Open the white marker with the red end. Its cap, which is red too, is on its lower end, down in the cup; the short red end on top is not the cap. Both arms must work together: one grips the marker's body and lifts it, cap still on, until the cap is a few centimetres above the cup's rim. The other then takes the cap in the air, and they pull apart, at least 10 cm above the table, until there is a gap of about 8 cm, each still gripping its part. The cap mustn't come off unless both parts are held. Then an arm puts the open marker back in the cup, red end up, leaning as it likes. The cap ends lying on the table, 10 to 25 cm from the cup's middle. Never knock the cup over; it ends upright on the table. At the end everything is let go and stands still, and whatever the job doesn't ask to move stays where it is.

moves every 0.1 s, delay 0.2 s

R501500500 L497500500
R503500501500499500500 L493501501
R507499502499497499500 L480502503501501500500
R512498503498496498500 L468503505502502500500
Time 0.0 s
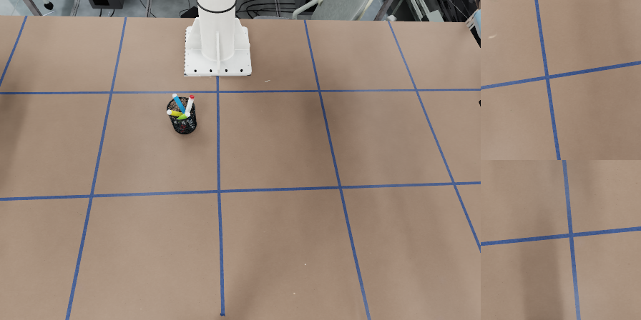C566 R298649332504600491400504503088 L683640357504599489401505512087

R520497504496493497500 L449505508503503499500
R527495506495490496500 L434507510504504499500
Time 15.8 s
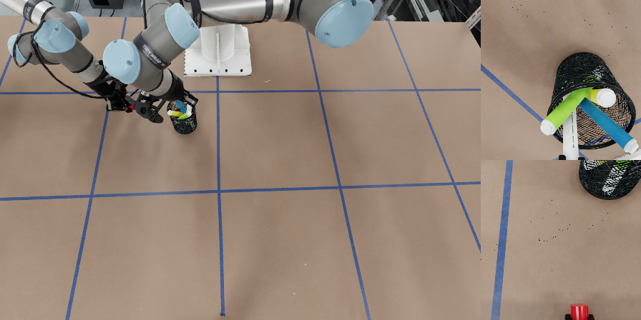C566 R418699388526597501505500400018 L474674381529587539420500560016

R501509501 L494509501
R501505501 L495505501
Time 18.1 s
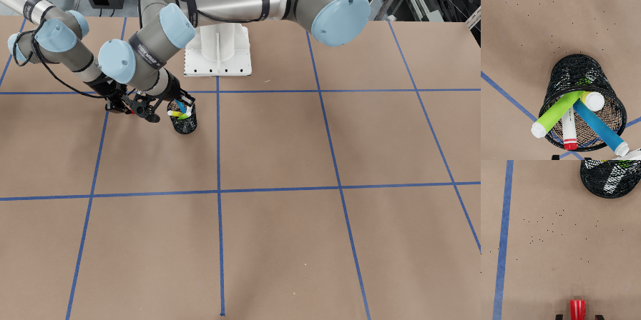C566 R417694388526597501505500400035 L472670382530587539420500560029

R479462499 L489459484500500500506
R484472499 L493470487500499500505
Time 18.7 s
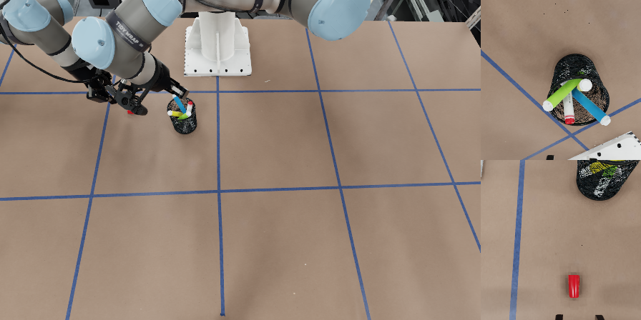C566 R410682388526597501505500400035 L469656377530587540420500560039

R498499500 L500498498
L500499498
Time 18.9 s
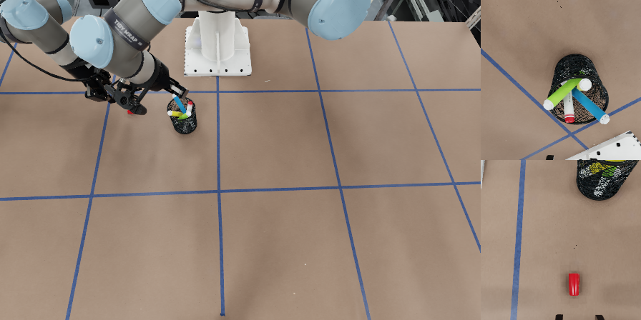C566 R410681388526597501505500400035 L469656377529587540419500559039

L500499498
hold
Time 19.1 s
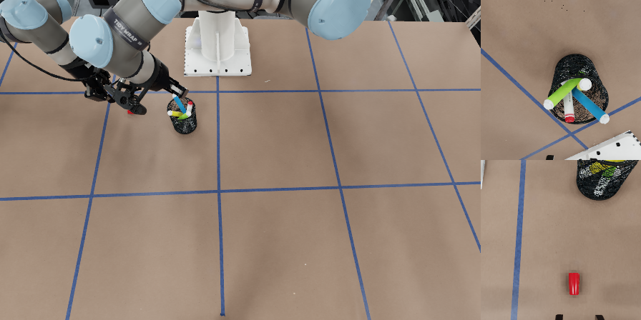C566 R410681388526597501505500400035 L469655377529587540419500559039

hold
hold
hold
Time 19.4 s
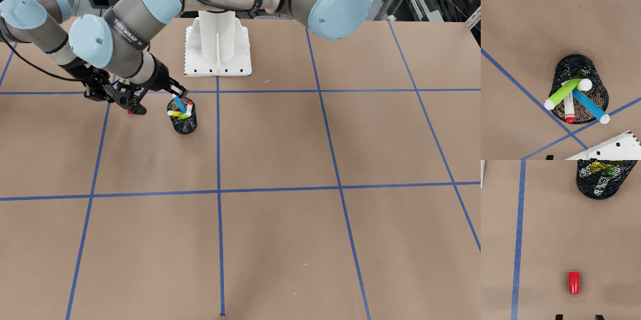C566 R410681388526597501505500400035 L469655377529587540419500559039

hold
hold
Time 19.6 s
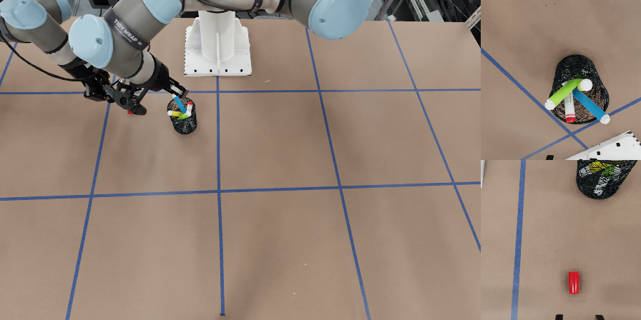C566 R410681388526597501505500400035 L469655376529587540419500559039

hold
hold
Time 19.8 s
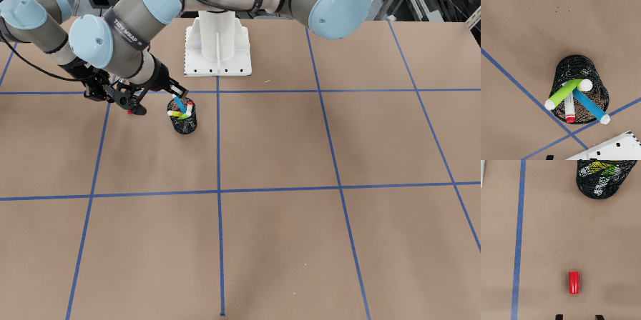C566 R410681388526597501505500400035 L469655376529587540419500559039

hold
hold
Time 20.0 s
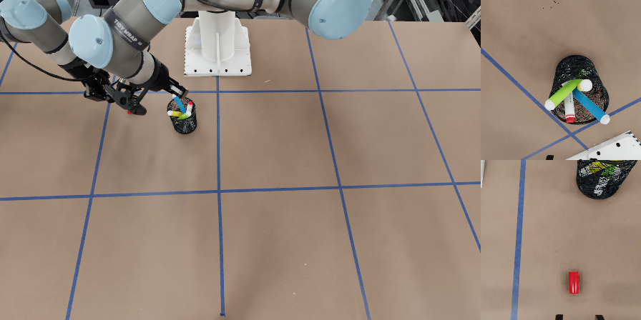C566 R410681388526597501505500400035 L469655376529587540419500559039

hold
hold
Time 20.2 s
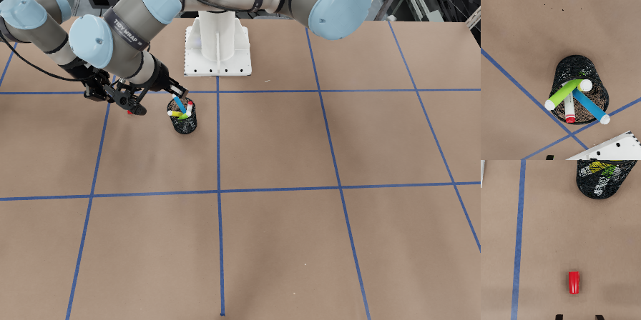C566 R410681388526597501505500400035 L469655376529587540419500559039

hold
hold
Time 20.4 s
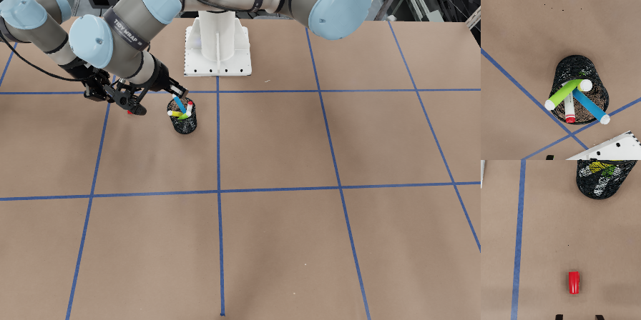C566 R410681388526597501505500400035 L469655376529587540419500559039

hold
hold
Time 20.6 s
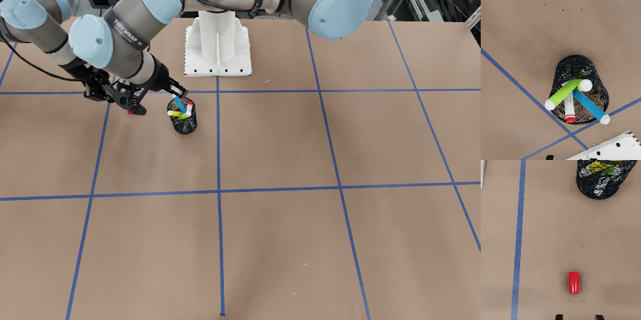C566 R410681388526597501505500400035 L469655376529587540419500559039

done
